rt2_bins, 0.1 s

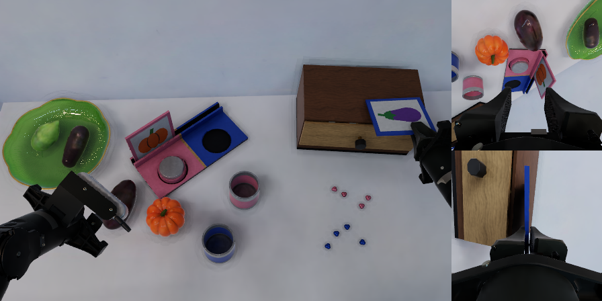R 431 -364 167, 95 12 -29, 29 7 96, 5. L 257 238 221, 56 -16 -81, 59 77 26, 38. Camera 3 2 855, 49 1 -87, -1 -100 -2

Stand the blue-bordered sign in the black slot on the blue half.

0 127 128 129 128 128 128 255 140 111 132 112 137 135 159
